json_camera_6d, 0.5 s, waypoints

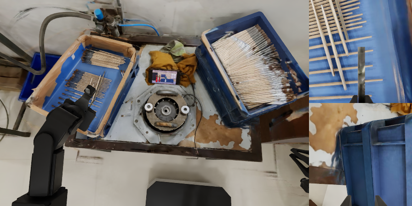R 458 166 603, -43 -33 84, -15 -89 -43, 19. L -244 25 663, 0 -15 99, 84 53 8, 6. Base. Camera 886, 1 -29 -96
{"right": {"position": [0.458, 0.166, 0.603], "rotation": [-0.890, 0.311, -0.334, -0.149, -0.889, -0.432], "gripper": 0.019}, "left": {"position": [-0.244, 0.025, 0.663], "rotation": [0.536, -0.835, -0.126, 0.844, 0.531, 0.076], "gripper": 0.006}, "base": [0.000, 0.000, 0.000]}

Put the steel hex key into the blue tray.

{"right": {"position": [0.458, 0.166, 0.602], "rotation": [-0.890, 0.312, -0.333, -0.149, -0.889, -0.433], "gripper": 0.020}, "left": {"position": [-0.325, -0.009, 0.682], "rotation": [0.297, -0.951, -0.092, 0.948, 0.282, 0.147], "gripper": 0.000}, "base": [0.000, 0.000, 0.000]}
